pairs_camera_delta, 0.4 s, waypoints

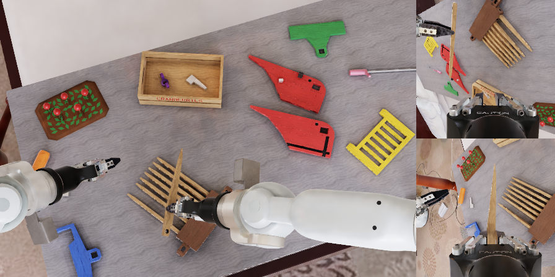R -74 147 1150, -60 9 79, 78 24 57, 17. L -199 49 1160, 50 -21 84, -81 21 54, 23. Camera 1458, 0 -33 -95

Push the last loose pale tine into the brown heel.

R: position x=-30 y=+6 z=-19 rotation rx=+3.3 ry=-4.6 rz=-5.8 grip=-17 | L: position x=+18 y=+37 z=-30 rotation rx=+0.4 ry=+7.4 rz=+2.5 grip=+1
